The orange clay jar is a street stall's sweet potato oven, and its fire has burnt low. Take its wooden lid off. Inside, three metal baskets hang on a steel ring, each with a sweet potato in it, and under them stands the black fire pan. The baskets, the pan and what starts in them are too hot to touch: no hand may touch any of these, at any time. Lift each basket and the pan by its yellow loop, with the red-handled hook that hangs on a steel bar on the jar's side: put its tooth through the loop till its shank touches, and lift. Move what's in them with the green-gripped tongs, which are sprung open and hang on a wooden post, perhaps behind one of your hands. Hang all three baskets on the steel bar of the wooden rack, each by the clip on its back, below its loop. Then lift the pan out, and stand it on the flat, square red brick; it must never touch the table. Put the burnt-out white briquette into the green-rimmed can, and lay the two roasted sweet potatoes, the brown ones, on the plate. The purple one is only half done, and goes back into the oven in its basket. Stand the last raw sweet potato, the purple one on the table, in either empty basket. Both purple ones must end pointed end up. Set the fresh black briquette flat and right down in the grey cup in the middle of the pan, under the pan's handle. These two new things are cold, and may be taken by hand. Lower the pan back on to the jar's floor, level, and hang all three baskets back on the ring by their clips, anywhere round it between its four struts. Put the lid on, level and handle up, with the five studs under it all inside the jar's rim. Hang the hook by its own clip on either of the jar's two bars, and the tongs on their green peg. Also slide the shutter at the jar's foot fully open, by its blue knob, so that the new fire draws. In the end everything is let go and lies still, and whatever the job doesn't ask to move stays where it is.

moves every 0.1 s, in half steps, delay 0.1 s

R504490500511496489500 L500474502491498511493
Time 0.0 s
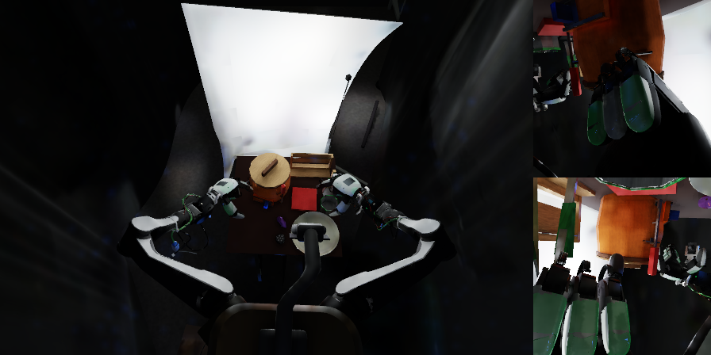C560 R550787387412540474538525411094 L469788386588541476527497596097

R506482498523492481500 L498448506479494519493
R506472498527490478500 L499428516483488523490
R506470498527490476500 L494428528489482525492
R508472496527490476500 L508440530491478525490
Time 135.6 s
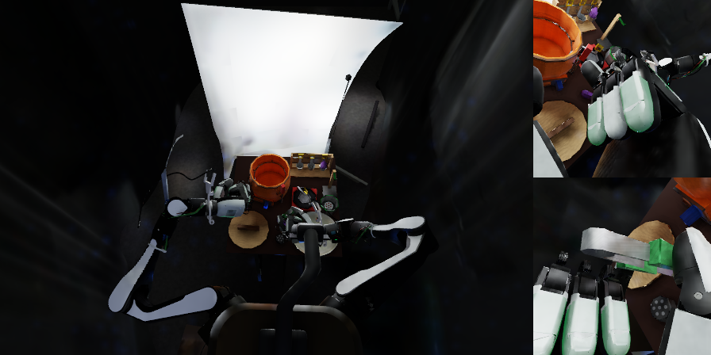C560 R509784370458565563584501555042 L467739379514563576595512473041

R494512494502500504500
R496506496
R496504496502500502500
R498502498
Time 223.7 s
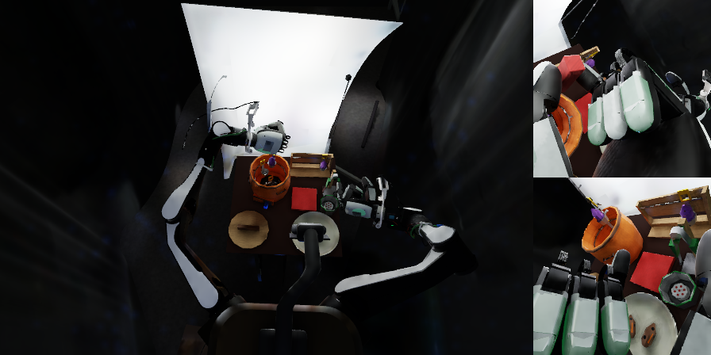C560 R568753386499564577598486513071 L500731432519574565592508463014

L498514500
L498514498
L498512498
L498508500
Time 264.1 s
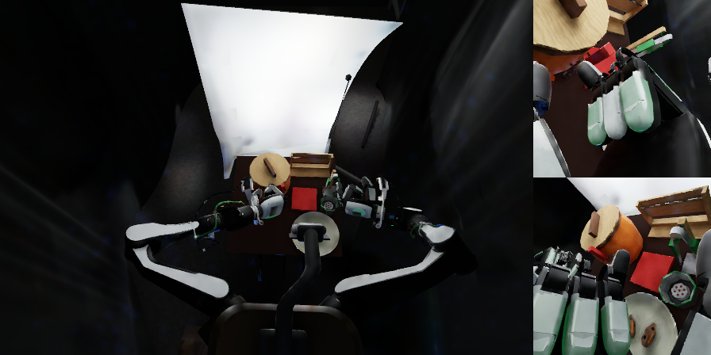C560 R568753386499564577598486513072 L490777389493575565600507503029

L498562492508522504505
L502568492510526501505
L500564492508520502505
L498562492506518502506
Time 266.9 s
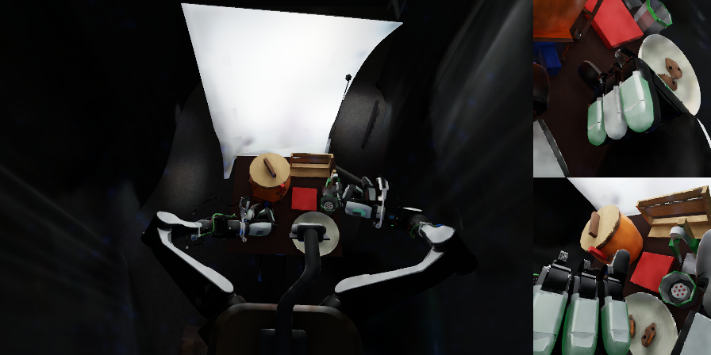C560 R568753386499564577598486513072 L489805387517564575594512468031

L507510514
L507510512
L507510510
L506508508
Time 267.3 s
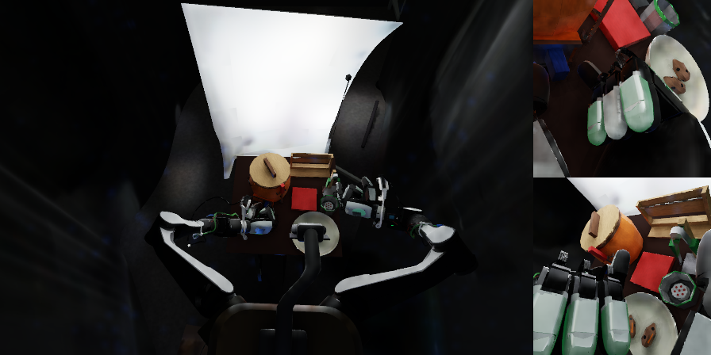C560 R568753386499564577598486513072 L489807389517564575594512469031

L504508508
L504506508
L504506508
L504502504
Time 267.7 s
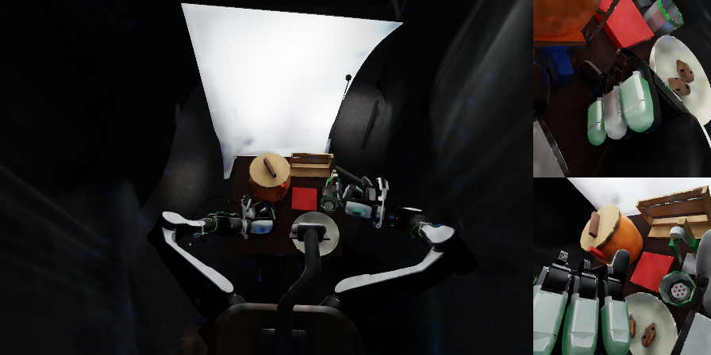C560 R568753386499564577598486513072 L490809391517564575594512469031

hold
L502498500500502500474
L500498502500502500474
L500498502500500500483
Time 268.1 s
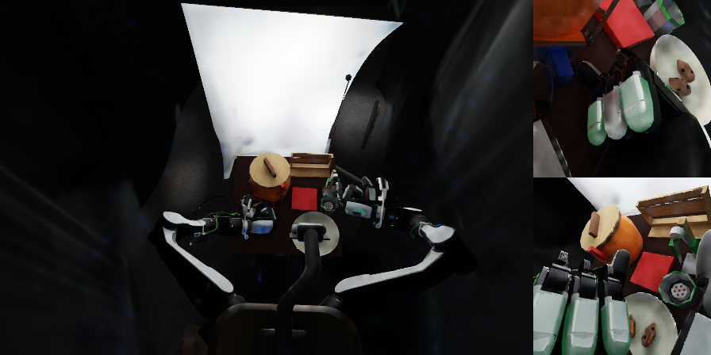C560 R568753386499564577598486513072 L490809391517564575594513468013

L502498500500500500495
hold
hold
hold
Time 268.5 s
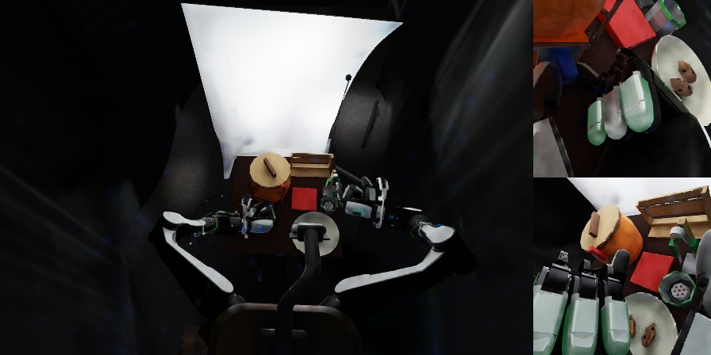C560 R568753386499564577598486513072 L490809391517564575594513468013

L502498500500500498504
hold
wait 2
L488500503
L476500507500500500500
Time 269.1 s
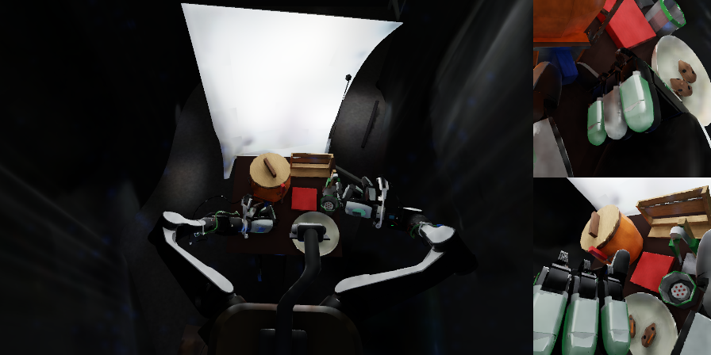C560 R568753386499564577598486513072 L490809391517564575594512468013

L473502510
L471500512
L467500514
L467502514
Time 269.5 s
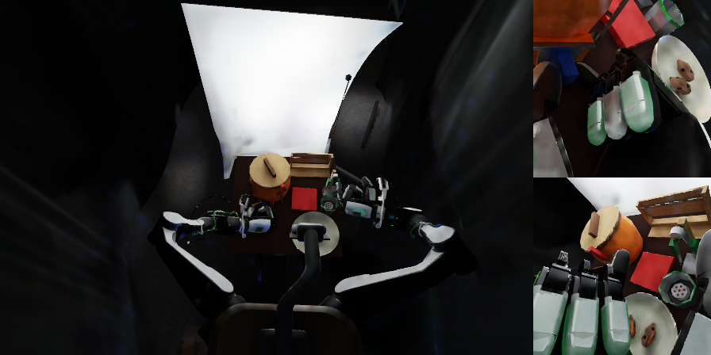C560 R568753386499564577598486513072 L487809392519564574594511467013

L475502510
L477502509
L475502510
L475502512
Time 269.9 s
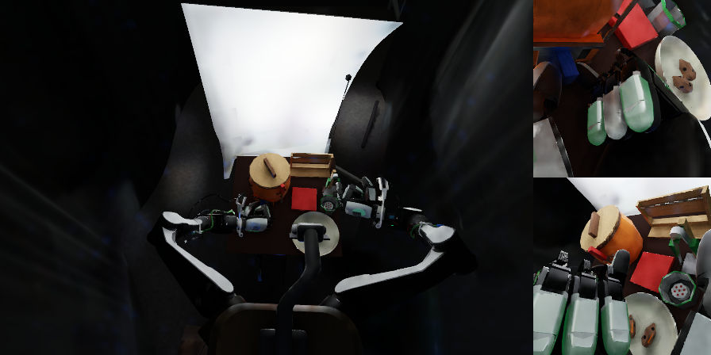C560 R568753386499564577598486513072 L485809393519564574594510467013

L475502510
L477502509
L477502509
L477502509
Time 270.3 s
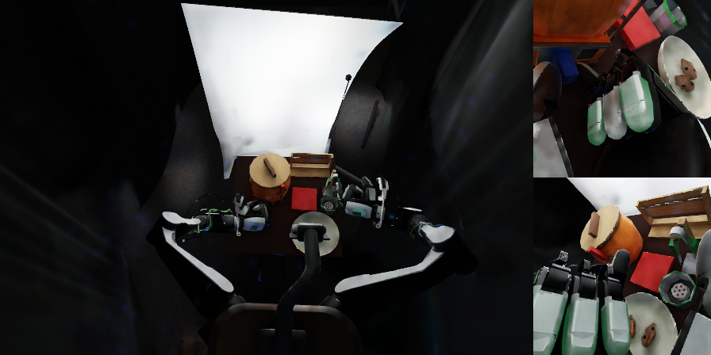C560 R568753386499564577598486513072 L483809394519564574594510467013

L481502509
L484502507
L486502505
L488502505
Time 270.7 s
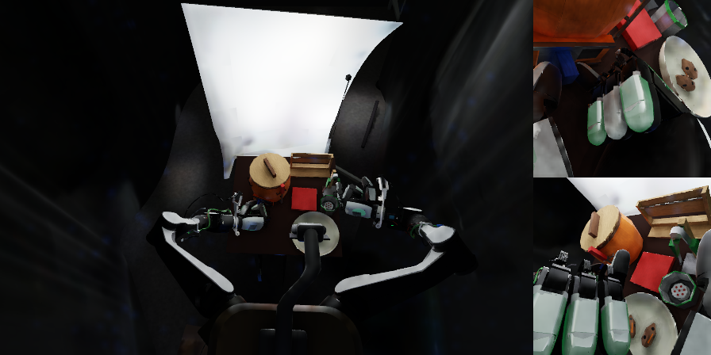C560 R568753386499564577598486513072 L482809394519564574594510467013

L486502507502498504526
L488502505500498504526
L488502505500498504517
L496502502500500502511
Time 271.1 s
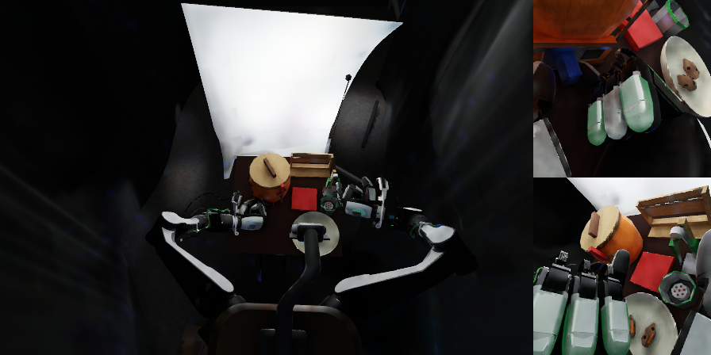C560 R568753386499564577598486513072 L480809395518564575594511467026

L498502500500500502508
L500502500500500500506
L502502500500500500505
L502502498500500500505
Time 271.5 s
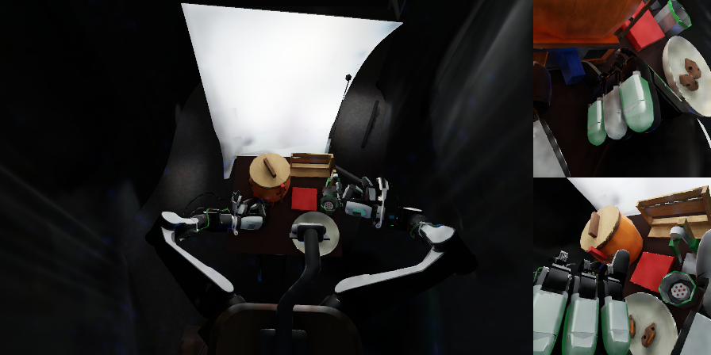C560 R568753386499564577598486513072 L480809395518564575594512468029

L500502500500500500505
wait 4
L494500502
L488500505
L488500505
L490500505
L490500503
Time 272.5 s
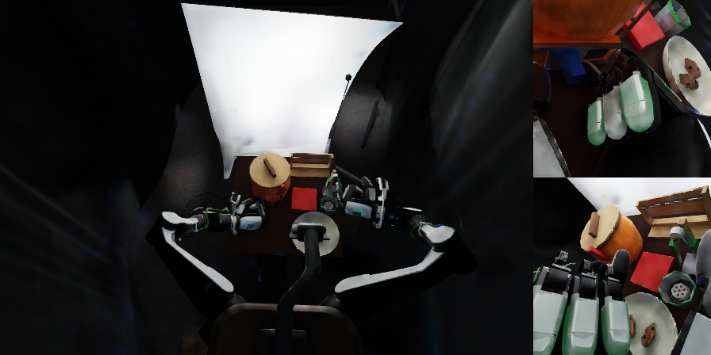C560 R568753386499564577598486513072 L479809395519564575594511467030

L490500503
L492502502
L494502502
L494500502
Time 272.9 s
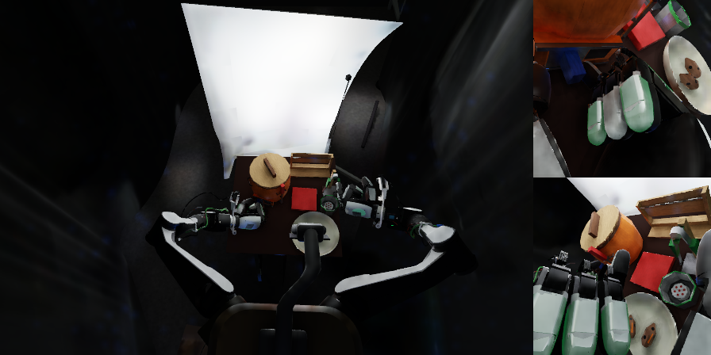C560 R568753386499564577598486513072 L479809395519564575594511467030

L494500502
L494502502
L496502502
L496500502
L496500502
L496500502
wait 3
L504494494
L509488487
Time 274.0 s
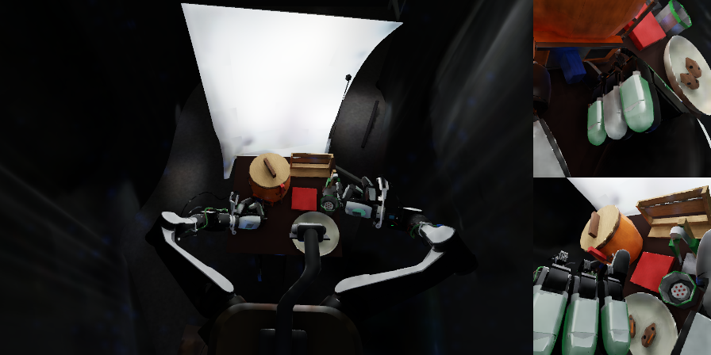C560 R568753386499564577598486513072 L478809395518564575594512468030

L508468473
L508448463
L506432468
L507424478
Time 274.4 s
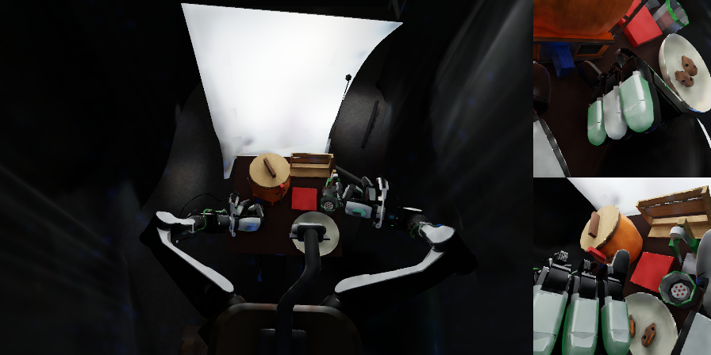C560 R568753386499564577598486513072 L478803391516565575594513468030

L507434490
L508446496
L508464496
L510472493
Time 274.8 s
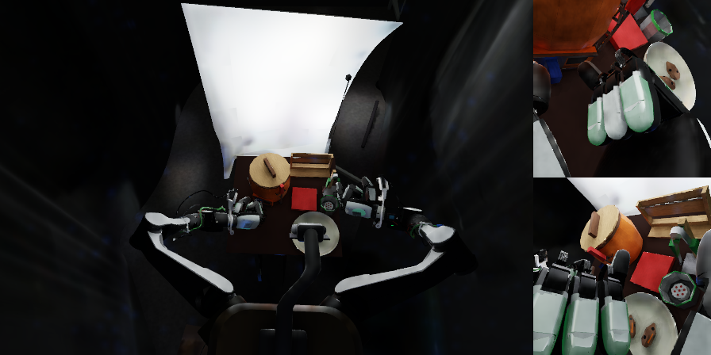C560 R568753386499564577598486513072 L477794390515564575594513469030

L512482493
L514486493
L516488493
L516490491
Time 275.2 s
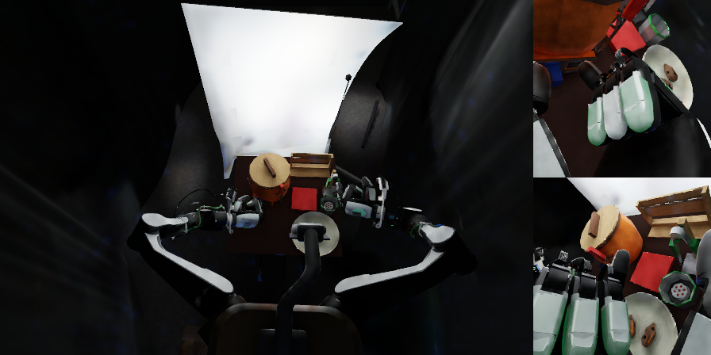C560 R568753386499564577598486513072 L477792390515564575594514469030

L516492491500504496500
L514494491
L516494493500504496500
L516494493500504496500
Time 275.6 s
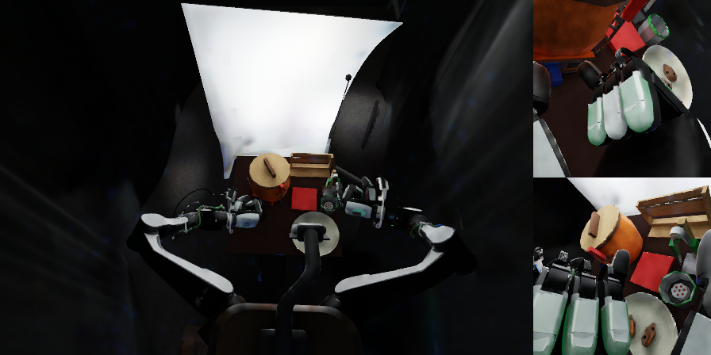C560 R568753386499564577598486513072 L477792390515564575594514469030

L512496493
L508498496
L504500498
hold
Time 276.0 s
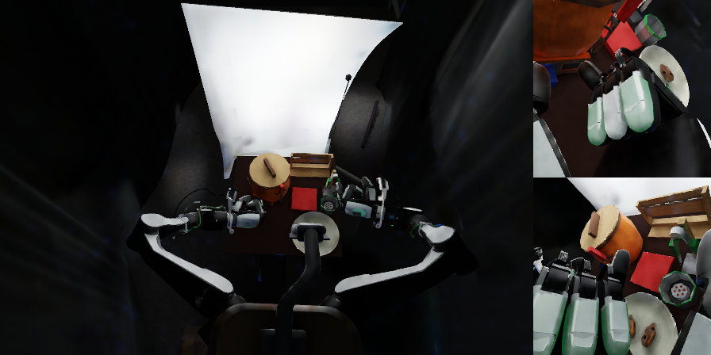C560 R568753386499564577598486513072 L478791390517564575594513468030

hold
hold
hold
hold
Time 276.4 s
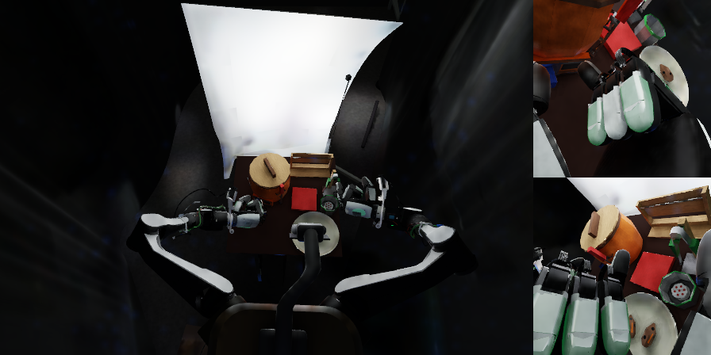C560 R568753386499564577598486513072 L478791390517564575594513468030

hold
hold
hold
hold
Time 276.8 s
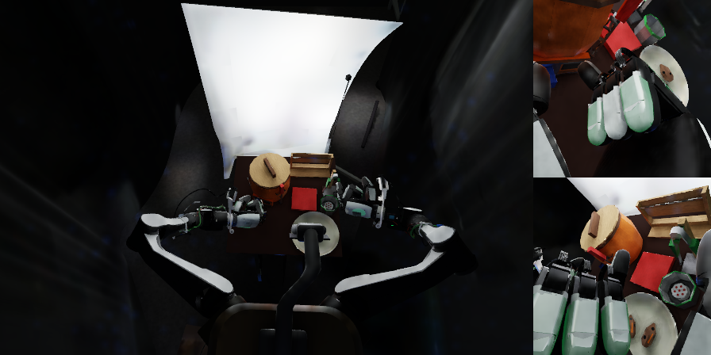C560 R568753386499564577598486513072 L478791390517564575594513468030

hold
hold
hold
